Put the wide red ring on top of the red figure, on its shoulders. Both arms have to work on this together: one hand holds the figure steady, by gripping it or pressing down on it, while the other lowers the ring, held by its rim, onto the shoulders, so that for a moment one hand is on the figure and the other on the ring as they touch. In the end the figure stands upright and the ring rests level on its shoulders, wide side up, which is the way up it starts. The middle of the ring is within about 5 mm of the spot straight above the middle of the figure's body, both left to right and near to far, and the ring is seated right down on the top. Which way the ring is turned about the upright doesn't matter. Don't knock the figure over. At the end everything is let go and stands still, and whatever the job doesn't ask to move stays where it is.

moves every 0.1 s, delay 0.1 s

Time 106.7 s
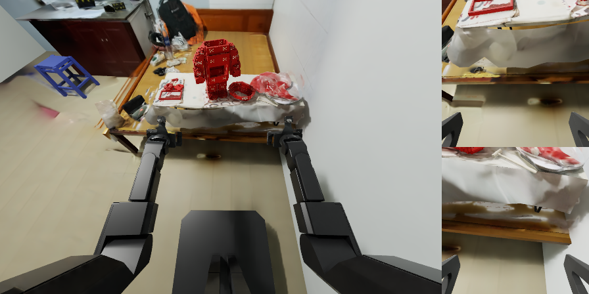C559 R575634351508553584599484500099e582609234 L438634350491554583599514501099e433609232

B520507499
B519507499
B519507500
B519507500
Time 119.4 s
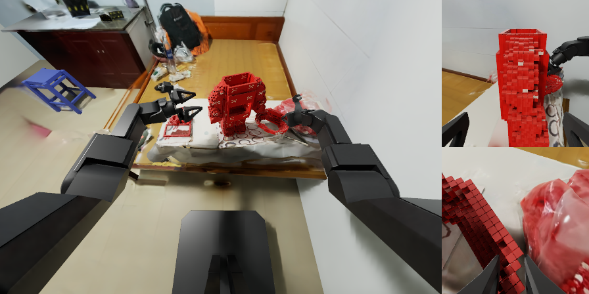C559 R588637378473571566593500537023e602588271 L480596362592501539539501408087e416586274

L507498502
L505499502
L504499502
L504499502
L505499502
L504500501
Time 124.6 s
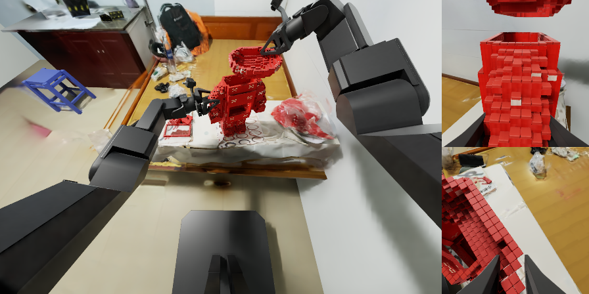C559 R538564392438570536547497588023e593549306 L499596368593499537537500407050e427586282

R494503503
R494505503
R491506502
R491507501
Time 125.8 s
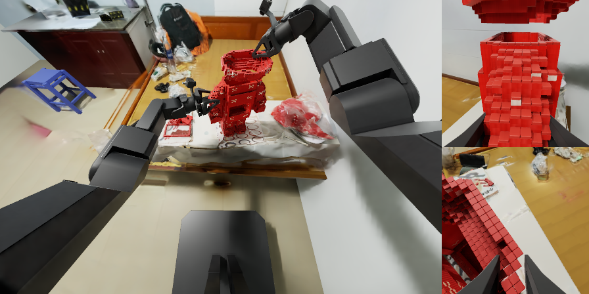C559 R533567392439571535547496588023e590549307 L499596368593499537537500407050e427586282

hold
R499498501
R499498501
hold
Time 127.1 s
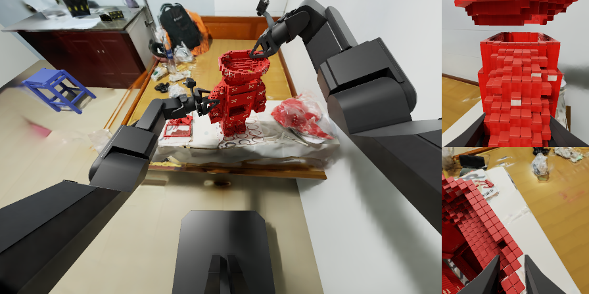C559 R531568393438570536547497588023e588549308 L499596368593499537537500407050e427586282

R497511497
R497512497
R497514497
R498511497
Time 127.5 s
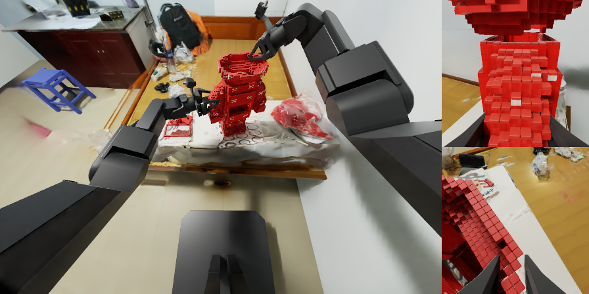C559 R530570393439570536547496588023e588550307 L499596368593499537537500407050e427586282

R499508497
R500507498
R500506498
R500507498
R500507498
R500505498
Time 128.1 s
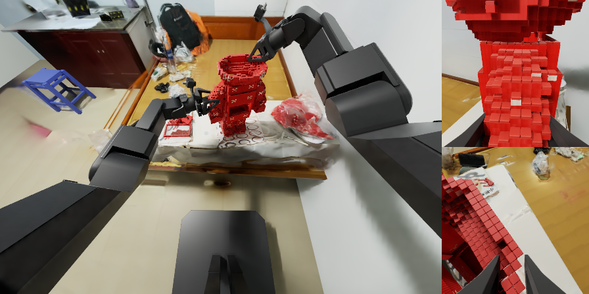C559 R530571393439571536547496588023e588551307 L499596368593499537537500407050e427586282

R499503498
R499503499
R500503499
R501503499
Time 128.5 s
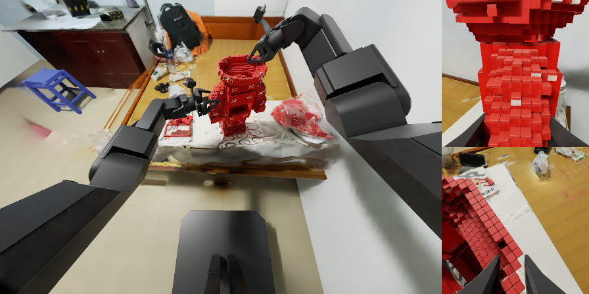C559 R530571392439570536547496588023e588551307 L499596368593499537537500407050e427586282

R501503500
R501502500
R501503500
R501502500
R501502500
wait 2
R500501500500500500528
R500501500500500500528
R500501500500500500525
R500497501501500501506
R500495501
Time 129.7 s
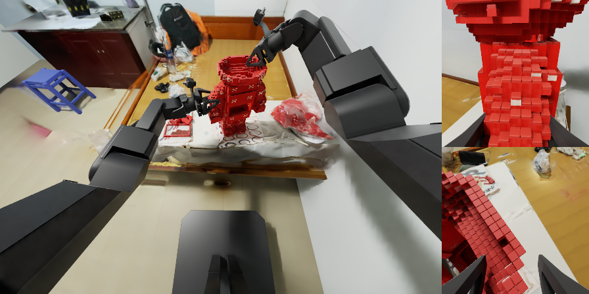C559 R530573392439571535547496588049e588552307 L499596368593499537537500407050e427586282

R500496501
R500497501
R501497501
R501498500
R501489500 L500500500500500500515
R501480500 L500500500500500500515
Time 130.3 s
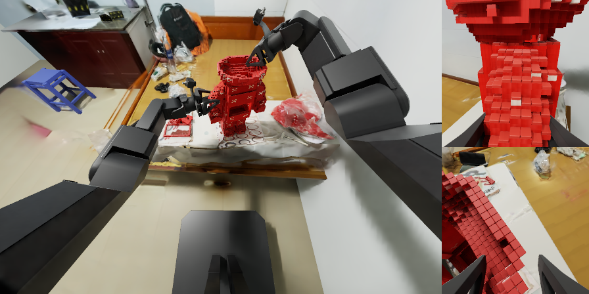C559 R530573392439571535547497588049e588551307 L499596368593499537537500407051e427586282

R501467502 L500500500500500500532
R504457505503500503500 L500500500500500500522
R517462509506500507500 L490501496500500500512
R528474512507500510500 L481501492
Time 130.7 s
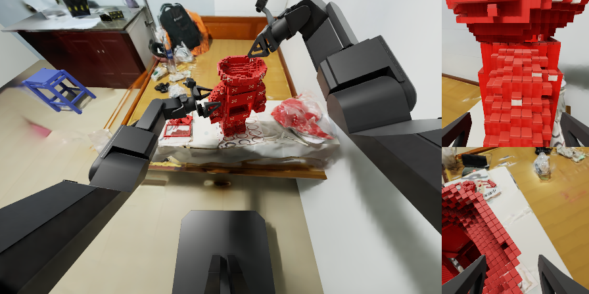C559 R530563392437569535545496589049e589548308 L499596368593499537537500407083e427586282

R531492510502502507500 L479501493
R532498510500504505500 L471501495
R521496508501502505500 L472498494
R519494508501501504500 L472498494
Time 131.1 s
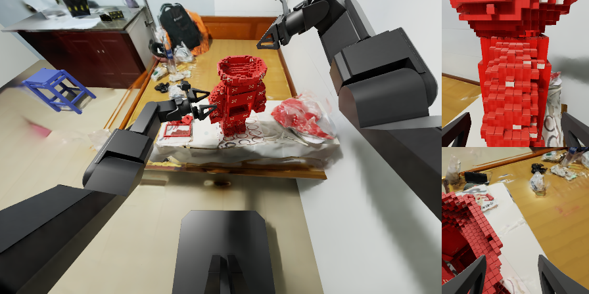C559 R537558395429560538544496590049e592544308 L492596364593499536536500407084e423587279

R520494507501502503500 L475500496
R516497505500503502500 L480499497
R510500502 L483498497
R506499501 L484498497
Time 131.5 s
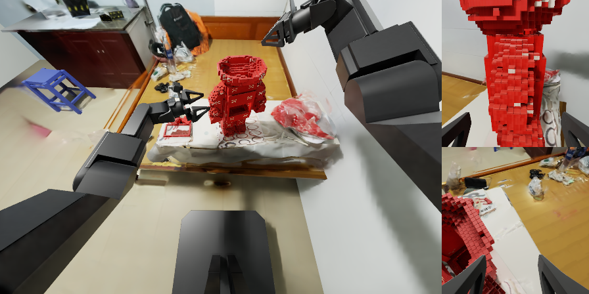C559 R541557397428557539545496589049e593542308 L487596362593499536536500407084e419587276

R505500501 L484499498
R505499501 L485499498
R505500501 L484498498
R505500501 L484499498
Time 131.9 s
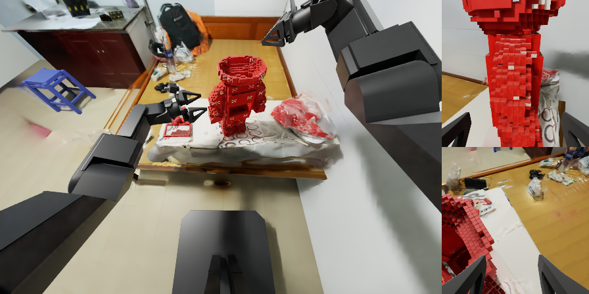C559 R541556397428557539545496589049e594542308 L484596361593499536536500407084e418587275

R504501501 L487499500
R502501501 L490499500
L492498501
L493498501
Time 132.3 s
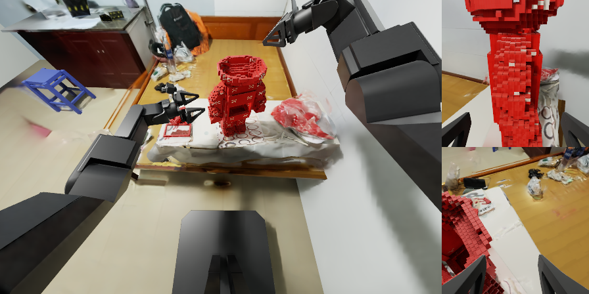C559 R542557397428557540546497589049e594542308 L483596360593499537537500407084e416587274

L493499501
L493499501
L494499501
L496500500
hold
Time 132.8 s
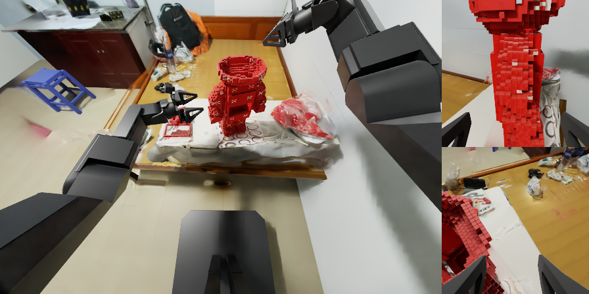C559 R542557397428557540546497589049e594542308 L481596361593499537537500407084e416586274

hold
hold
hold
hold
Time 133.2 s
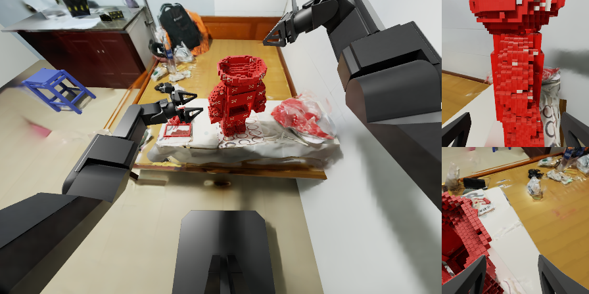C559 R542557397428557540546497589049e594542308 L481596361593499537537500407084e416586274

hold
hold
hold
hold
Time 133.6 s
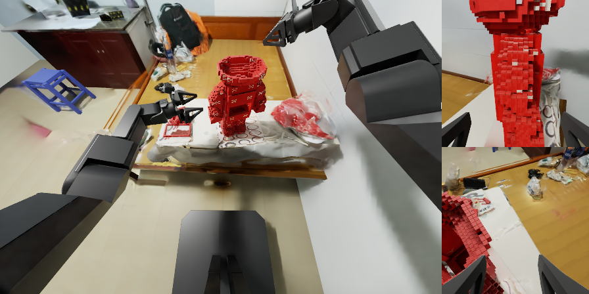C559 R542557397428557540546497589049e594542308 L481596361593499537537500407084e416586274

hold
hold
hold
hold
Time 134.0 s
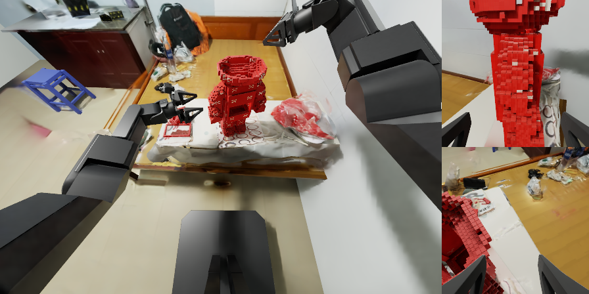C559 R542557397428557540546497589049e594542308 L481596361593499537537500407084e416586274

hold
hold
hold
hold
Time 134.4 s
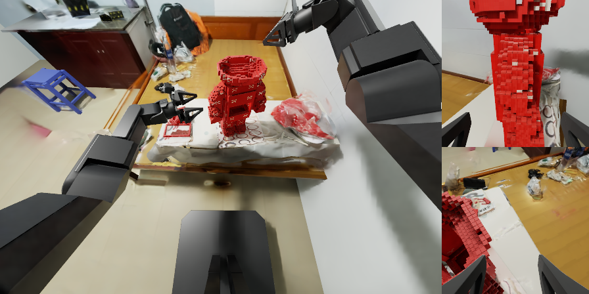C559 R542557397428557540546497589049e594542308 L481596361593499537537500407084e416586274

done
